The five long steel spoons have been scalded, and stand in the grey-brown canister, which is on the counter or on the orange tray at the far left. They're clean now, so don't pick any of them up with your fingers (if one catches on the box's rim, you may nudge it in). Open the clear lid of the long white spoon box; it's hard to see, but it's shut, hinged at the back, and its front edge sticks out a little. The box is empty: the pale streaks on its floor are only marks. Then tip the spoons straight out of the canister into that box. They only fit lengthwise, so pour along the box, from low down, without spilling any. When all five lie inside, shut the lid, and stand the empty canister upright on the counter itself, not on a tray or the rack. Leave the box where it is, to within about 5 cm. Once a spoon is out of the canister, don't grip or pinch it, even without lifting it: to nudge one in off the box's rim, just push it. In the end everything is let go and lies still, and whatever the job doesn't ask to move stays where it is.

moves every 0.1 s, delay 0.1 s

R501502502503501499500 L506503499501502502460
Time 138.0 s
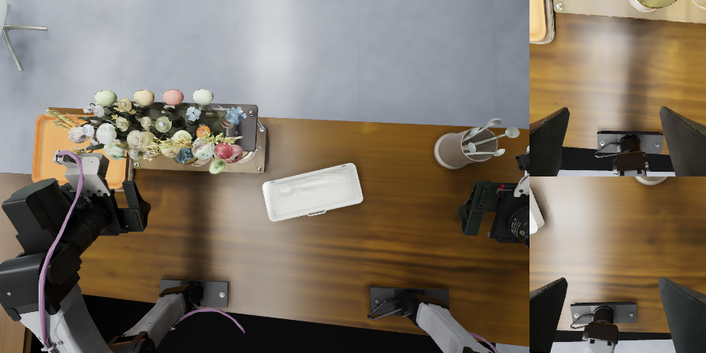C583 R589656243501589545600500498087 L410656244498589546600501502087

R502505504505502499500 L513506498502504504460
R503507506510503498500 L525509495504507508466
R504506506514505497500 L531507491507508512487
R505509507519507496500 L538509488509508515493
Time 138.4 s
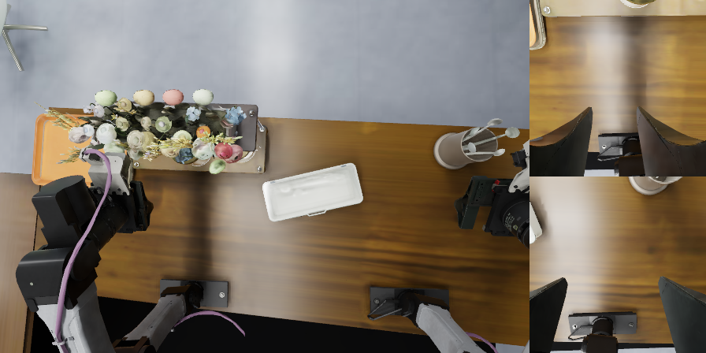C583 R589660247502586550600499497087 L417661244499589545600505493039

R507513509521508495500 L540513488510508517500
R508521507519509495500 L541517488510507518500
R508526507518509496500 L539518489511506519500
R507531507517509497500 L540517490513506520500
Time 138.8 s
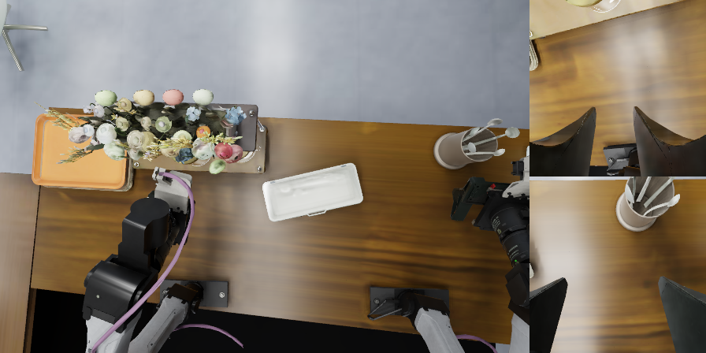C583 R592666252511570570599495489087 L436668239495585552594522473035

R506534506516509498500 L542517492514507520500
R504536505515508499500 L547517493516508521500
R504537505515507499500 L552521495516509522500
R504537505514507499500 L556524496517510522500
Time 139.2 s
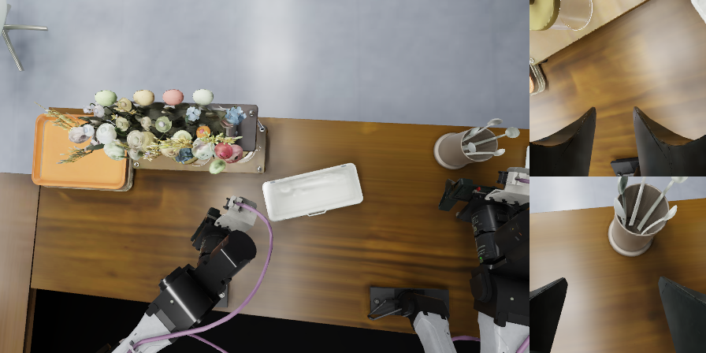C583 R595679256519554582598495481087 L455677234489578562579544458035

R503538505513506500500 L557524497517511522500
R503536504511506500500 L558521497518512521500
R503535503510506500500 L560521497518513520500
R502533504510505500500 L564517497518515518500
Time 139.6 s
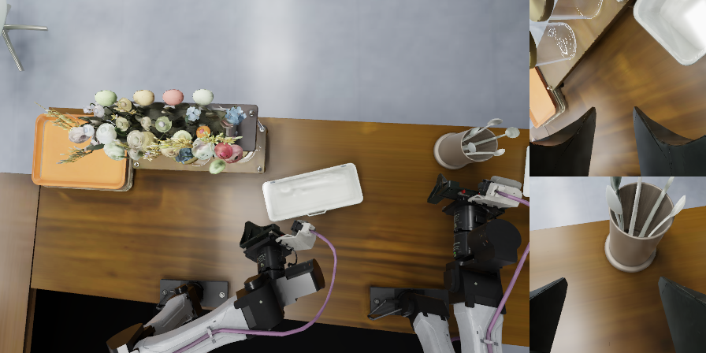C583 R596692259525539589597497475087 L476690230483567572553568450035

R503534504508505501500 L569513498518516517500
R506533500504504501500 L570511498517518517500
R510529497503503501500 L569512497516518518500
R514522495502502501500 L561508497515517517500
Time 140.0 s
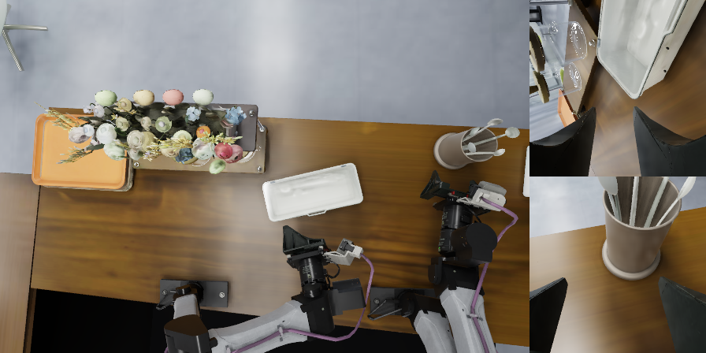C583 R598702261528529592596499471087 L498701226486554583526583450035

R516519494 L554505498514515515500
R508511497 L542499500512512511500
R501504499 L533496501510509508500
R498499501 L521491502508505505500
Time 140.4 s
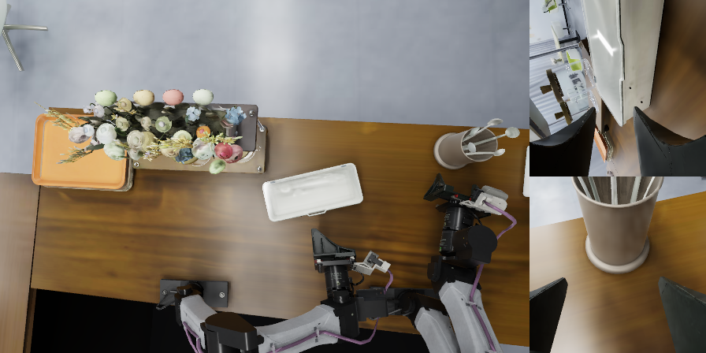C583 R602708259531529591595500468087 L513708224492545589505589455035

R499498501 L514489502506503502500
R500498501 L509489502505501499500
R500498500 L508490502505501499500
L508490502505500498500
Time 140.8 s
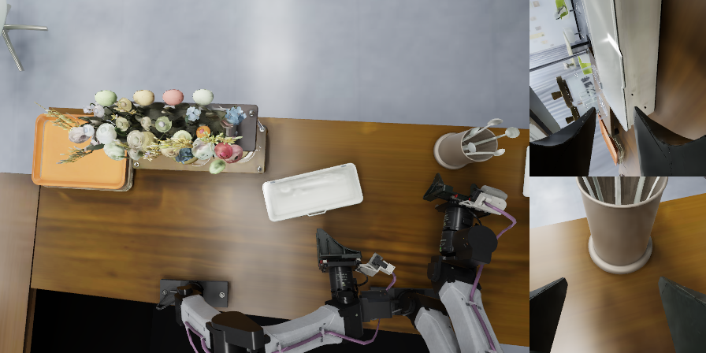C583 R602708259530528591595501469087 L515708224493543590499590457035

L508490502504500498500
L506493501503500498500
L502496500
hold
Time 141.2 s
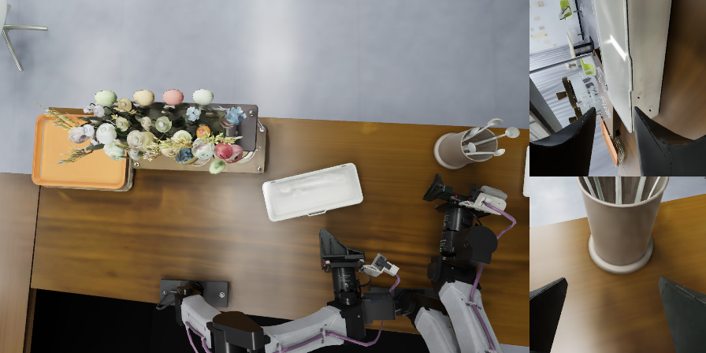C583 R602708259529528591595500469087 L517706225494541591500591459035

hold
hold
hold
R504500507 L498509504502499500500
R508501514 L496518508504499500500
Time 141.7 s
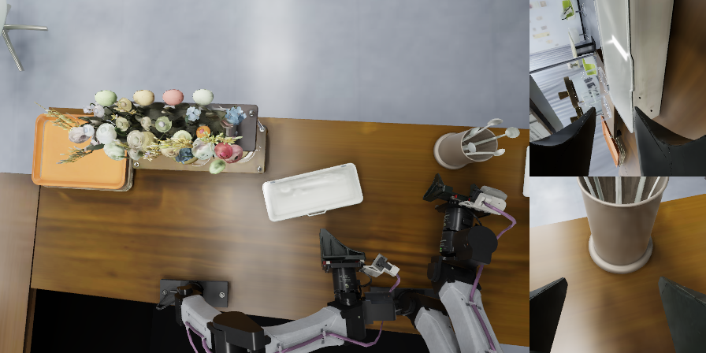C583 R602708259529528591595500469087 L518706225494540592500592460035

R514504528 L491529514506498502500
R519499543 L483537518507498507500
R519492548 L480529522505498509500
R516492545 L479516525503498509500
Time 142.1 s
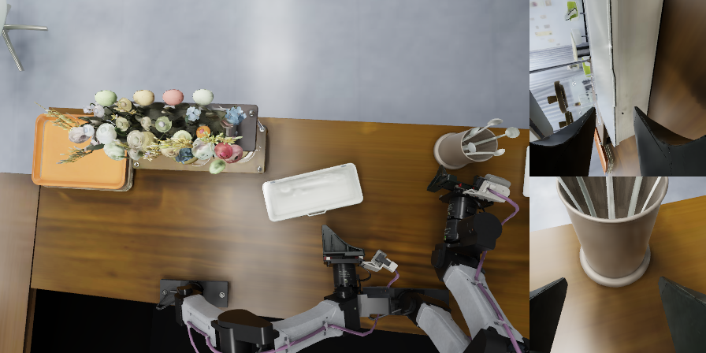C583 R607712266530530590595500468087 L519714227496534594505594466035

R512492539 L482503524502499508500
R511493536 L484498523501499507500
R509493533 L485496520500500507500
R509493531 L487493518499500505500
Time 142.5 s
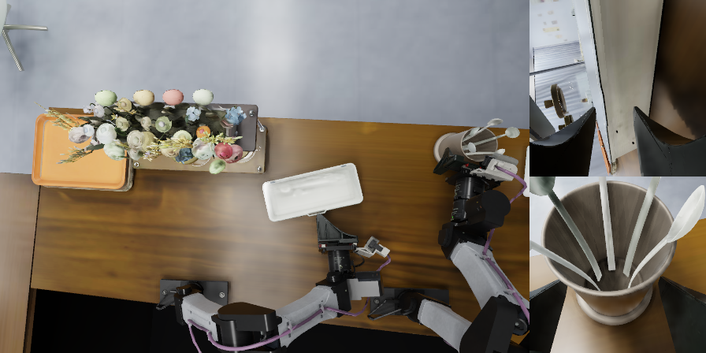C583 R610712277529530591595500469087 L516718235493531595503595469035

R507493523 L489492512499500504500
R504493515 L491491507
R503494510 L493485504
R502494509 L493480503
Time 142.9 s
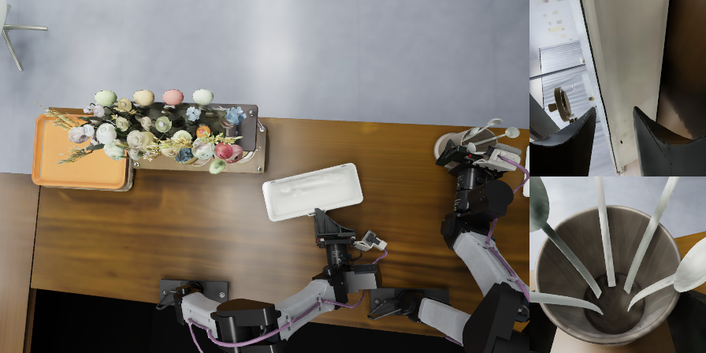C583 R612712281529530591595500469087 L514719238492531595498595469035

R502494509 L493472503
R502494509 L494466504
R502495507501500499473 L495457507500500496500
R501498504500500500473 L496450510500500495500
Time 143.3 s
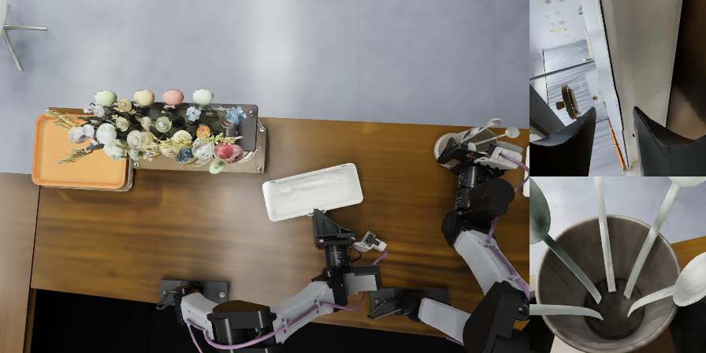C583 R612711283529529591595500469085 L513714237491531595495595468035

R500491501500501500478 L495444516497499495500
R499484500500501500478 L495441521495499494500
R499472498501500500478 L494443527490499491500
R498462496 L493448530487500491500
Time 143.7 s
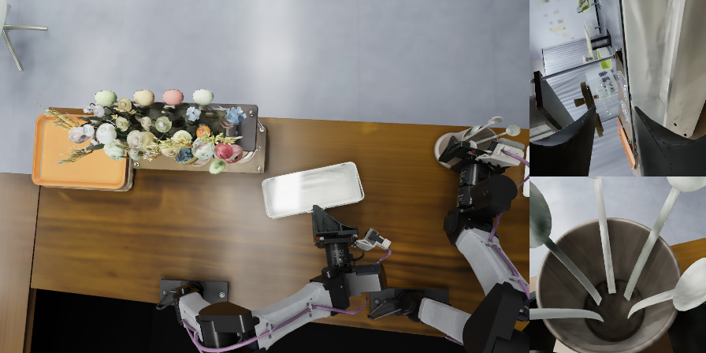C583 R612710283529531590595500469083 L512702241490534594495594466035

R498456498505500499490 L492455534484501490500
R500452502508500497490 L492462536483502490500
R501454506510501497490 L491470539482502490500
R502460507509500497490 L491475540482503490500
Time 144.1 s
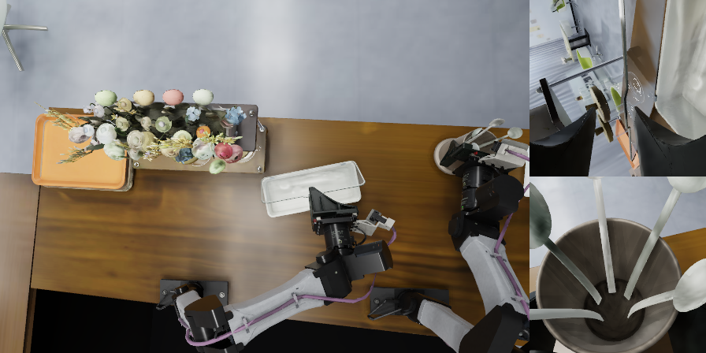C583 R612707281529536589595500469083 L509690253489548587500588452035

R501467506508500497490 L492483541482503490500
R500470505508500498490 L492492541481504491500
R501470505508500497490 L495504538482505492500
R501470505508500498490 L497516534482505494500
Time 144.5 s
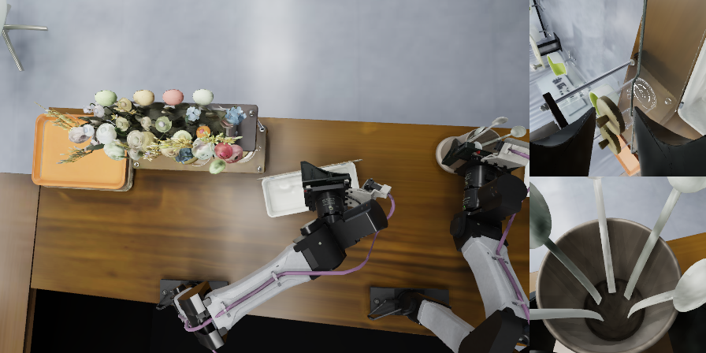C583 R612705281529535589595500469083 L505683267492561579509579439035

R501474505507500498490 L500519525484505496500
R500482504505500498490 L502517519486505495500
R500492502 L504511510490505495500
L505507504494504496500
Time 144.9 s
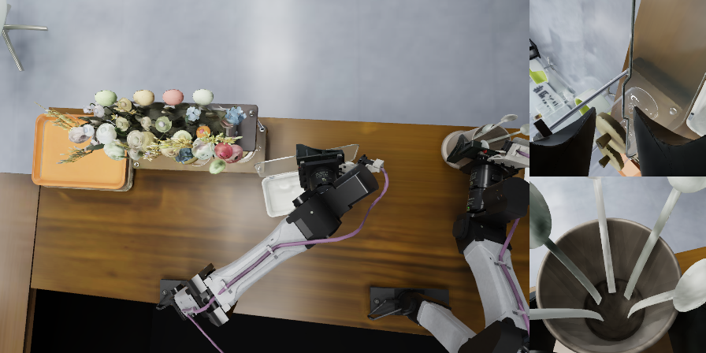C583 R612698282529529591595500469083 L503686276493571570510570429035

L506499497495504497500
L506493493496503497500
L507485490497503497500
L507479488498502496500
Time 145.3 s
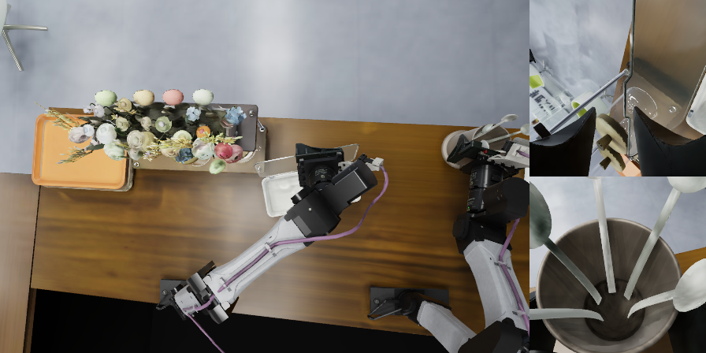C583 R612698282529529591595500469083 L502685275494574567509568427035

L509482488499501496500
L509487490499501496500
L506496494498500496500
L503501498498500497500
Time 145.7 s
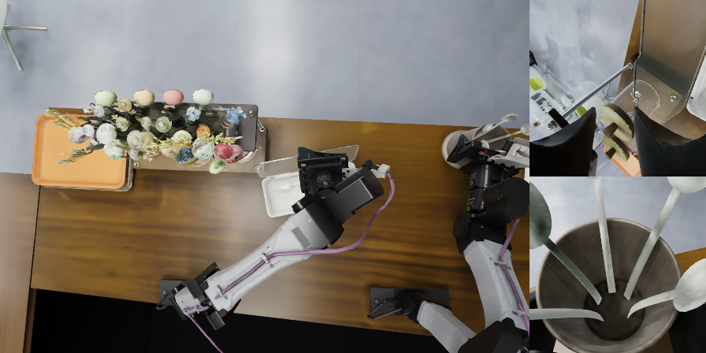C583 R612698282529529591595500469083 L504678272496574567509568427035

L503503499498500497500
L503503499498500497500
L503503499498500497500
L503503499498500497500
L503503499
L502502499
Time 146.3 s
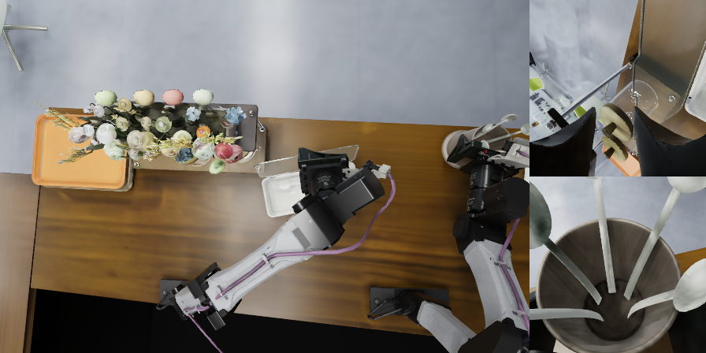C583 R612698282529529591595500469083 L504678272497574567510567426035

L502501500
L501501500
hold
hold
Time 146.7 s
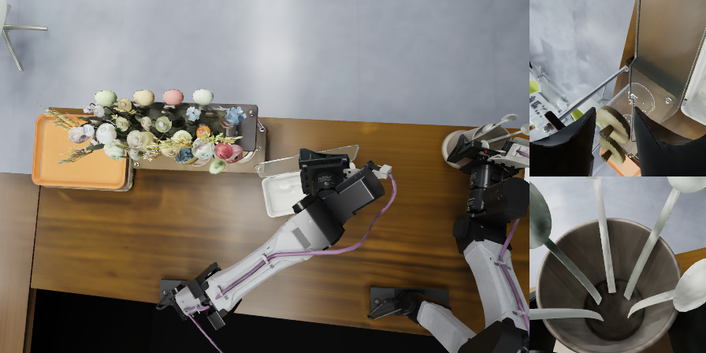C583 R612698282529529591595500469083 L505679271498575566511566426035

hold
hold
R491499497499497498490 L498500496500499500540
R482498494499495495490 L496500491500499499540
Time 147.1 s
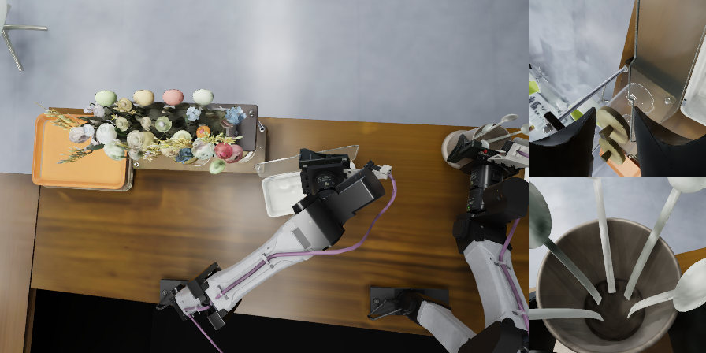C583 R612698282529529591595500469083 L505679271498575566511566425044

R465496489497490489490 L492500481499498497534
R451499483495485485490 L487494472499497494513
R441506476491482482490 L482481455500496487507
R438512472489481479490 L479474442500494483500
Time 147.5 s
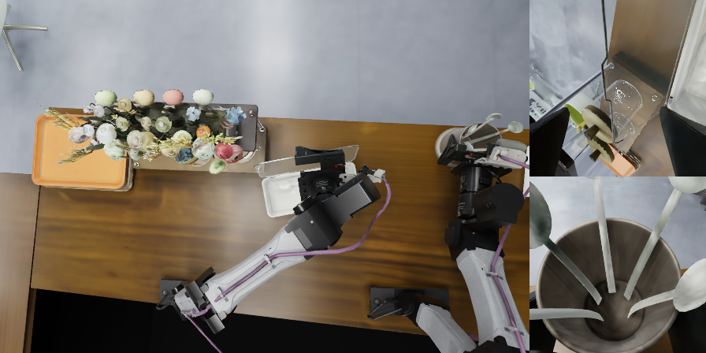C583 R601691282521524595598490481083 L503685266496577563512563423086

R437512471489481476490 L468475434499492479500
R438510471490481475490 L461481433498490477500
R441510471490481474490 L446487441496489476500
R443511472491482473490 L438489450495489475500
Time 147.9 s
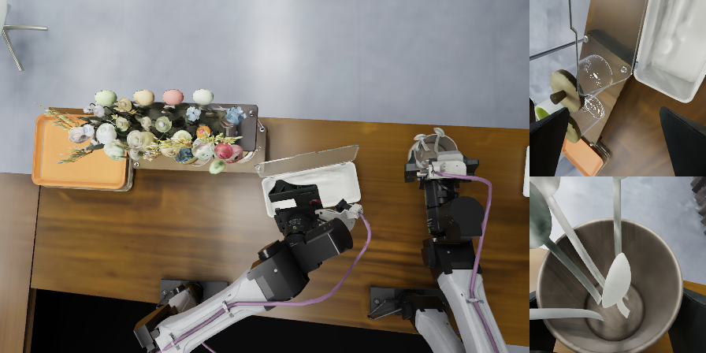C583 R577689275502528596594468507083 L492679246507578562529558424086

R445511473491482473490 L431491461494489475500
R447508474492482472490 L426492470494489476500
R454501479494485475490 L428495476494490478500
R458491485498487478490 L433498478494493479500
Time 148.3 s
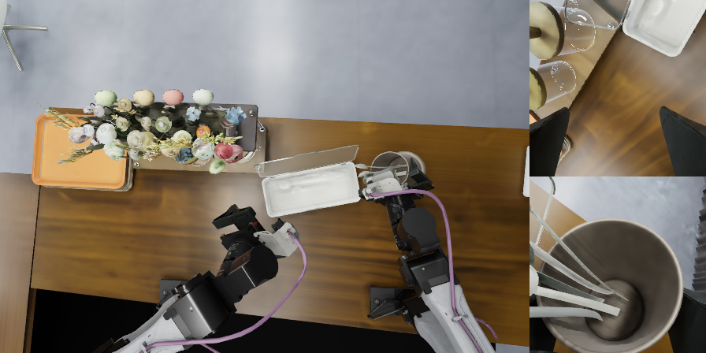C583 R555691266486540591578448535083 L468675234518578560553544427086

R470489491500491483490 L448501481494497483500
R479496493500494485490 L461503482494502488500
R493504496498498489490 L479505485495506493500
R500509498497500491490 L488506488496507495500
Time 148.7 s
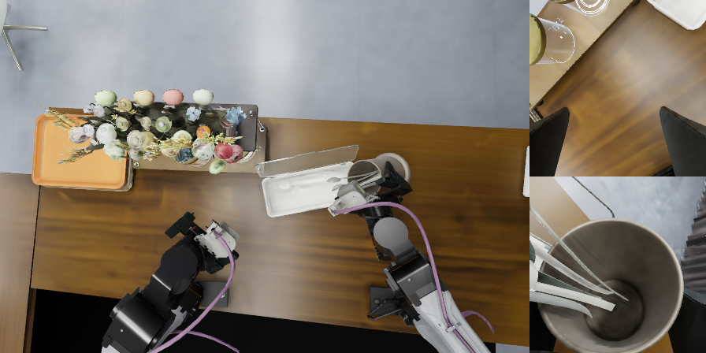C583 R543686263479541589563436544083 L447673230526576560569529434086

R503511500497501494490 L496506490498507497500
R502511500498501495490 L498506491499506499500
R502511499497501495490 L500505492499505500500
R502511499497501495490 L499504494499503501500
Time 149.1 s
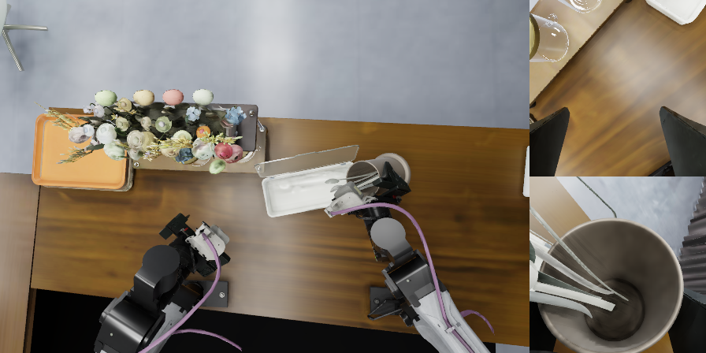C583 R543686263480541589562435544083 L446673229531575558568525431086

R501509499498501496490 L498504495
R500505499 L497504495
R501503499 L498504496
R501502500 L498502497
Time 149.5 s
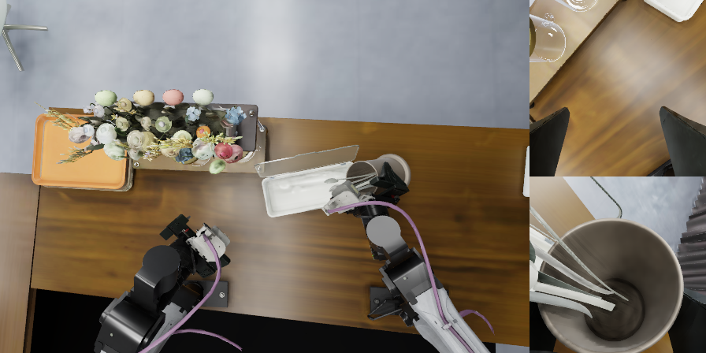C583 R543688263482543588560434544083 L446674228531576557567525430086

R500502500
R500502499
hold
hold
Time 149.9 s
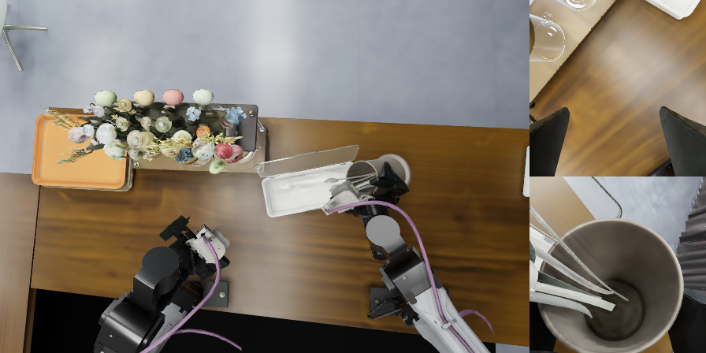C583 R544688263483544588560433544083 L446674228531576557566526429086

hold
R498503499497498496490
R496505498495496492490
R492506499492493486490
R489504501491491481490
R487504501490489477490
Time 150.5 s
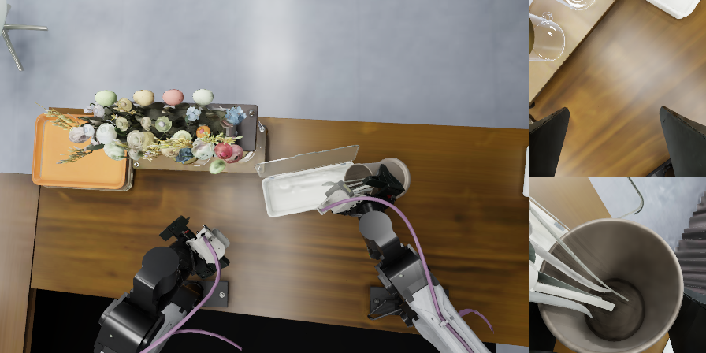C583 R543692261485554583550432554083 L446674228531576557566526429086

R486505501490488474490
R487506501489488473490
R488506502489489472490
R489506502489492473490
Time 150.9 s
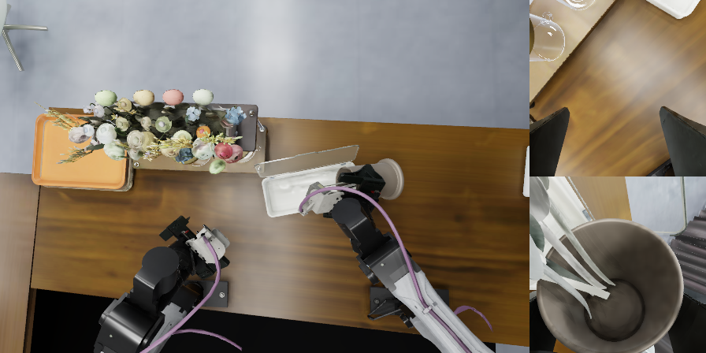C583 R538696259491571570522433571083 L446674228531576557566526429086

R490506502489494473490
R490506501489496473490
R491506501489497473490
R491505502494499472490
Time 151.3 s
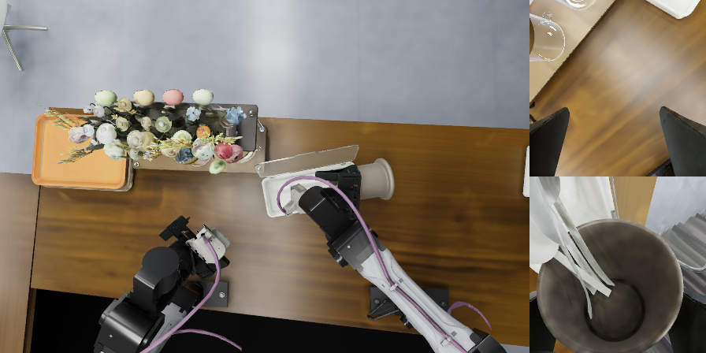C583 R533700258509583555495445583083 L446674228531576557566526429086

R490504503499501470490
R491500503503502468490
R493496503507503468490
R496492505510503473490
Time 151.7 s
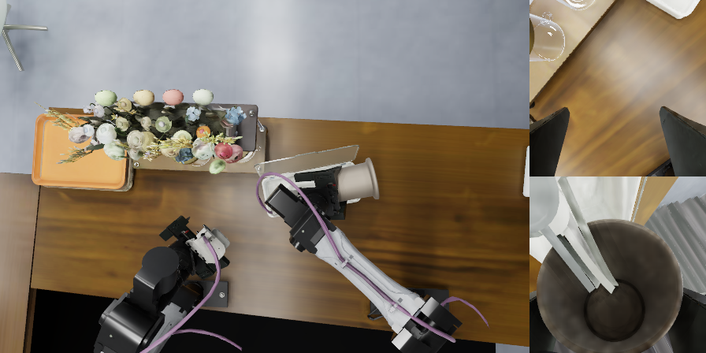C583 R527702257534581549475458587083 L446674228531576557566526429086

R498489505512503477490
R504489506511503483490
R508491506509502488490
R519493506507502492490
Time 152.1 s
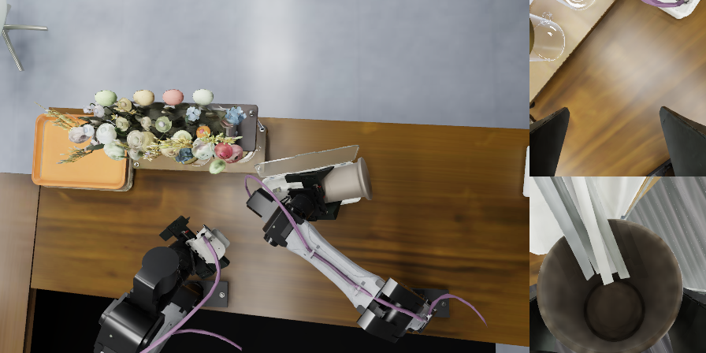C583 R525701257550569552467459585083 L446674228531576557566526429086

R528496506505501494490
R539498505503501494490
R548493504501501493490
R548487505501501494490
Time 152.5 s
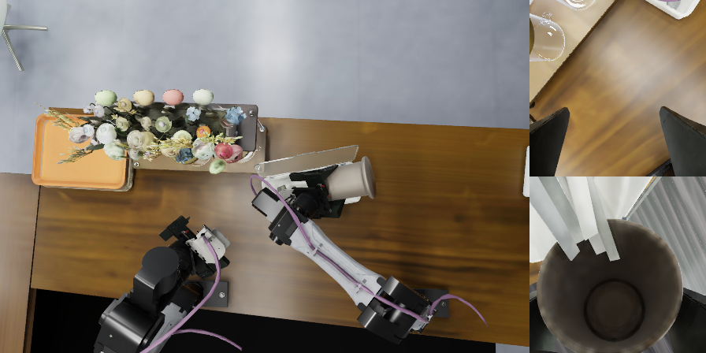C583 R529704259551567555466457584083 L446674228531576557566526429086

R543487504501501494490
R532490501501500494490
R523493499500500493490
R517494498500500494490
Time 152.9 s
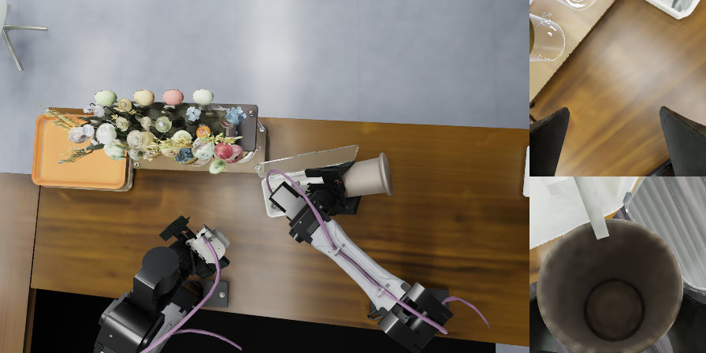C583 R537702260551566555467456583083 L446674228531576557566526429086

R516494498500501494490
R516494498501501495490
R516494498501501495490
R513495498501501496490
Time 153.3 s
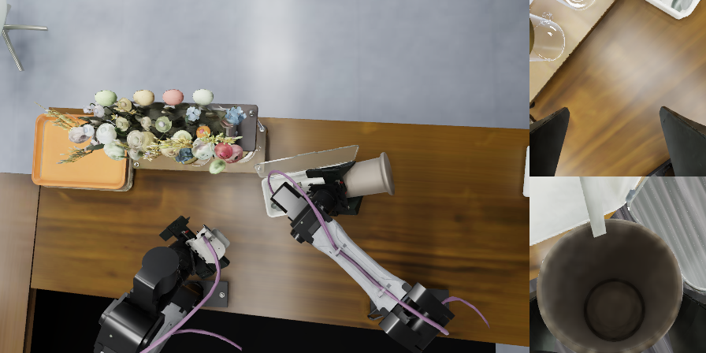C583 R539702260552565555465457583083 L446674228531576557566526429086

R508495499
R504498499
R502500499
hold
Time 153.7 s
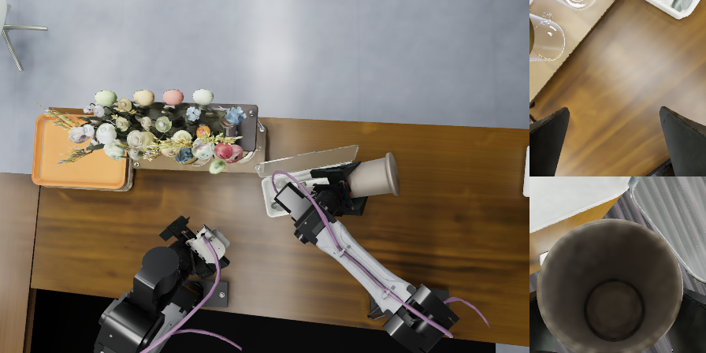C583 R541700260554563556465457583083 L446674228531576557566526429086

hold
hold
hold
R504493501499500505490 L507500502500499500500
R509486501498500510490 L514499503500498499500
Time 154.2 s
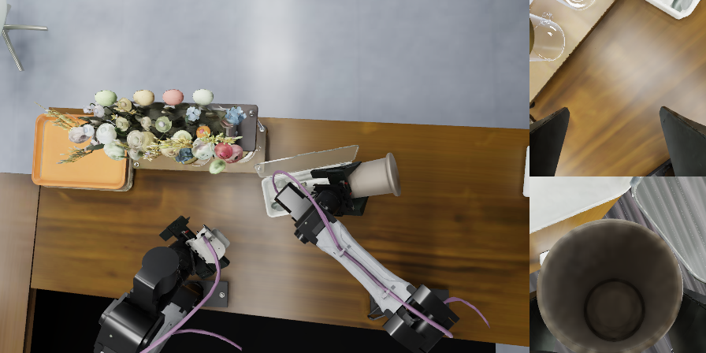C583 R541700260554563556465457583083 L446674228531576557566526429086

R517478503499502519490 L529499507500494498500
R521475504500502525490 L540497511501490497500
R526488504505506528490 L554494516501485496500
R528502504510509528490 L563489520502480495500
